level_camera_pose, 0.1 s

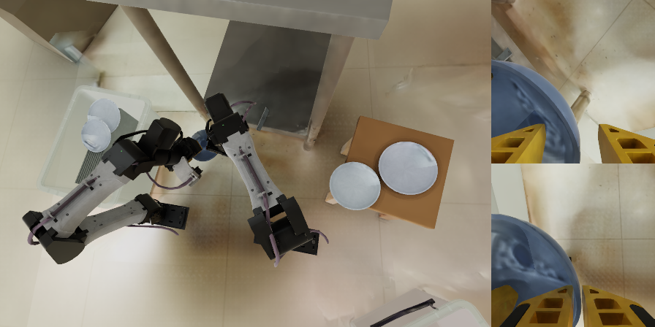R -187 764 238, -41 91 7, 88 42 -21, 4. L -271 765 222, 32 91 26, -77 41 -50, 36. Camera 1126, -13 96 23, 99 14 0
R453691310459591507588542479004 L432691306532591526423541450036

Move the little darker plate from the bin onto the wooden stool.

R453691310458591507588542480000 L432691305532591525423540451036
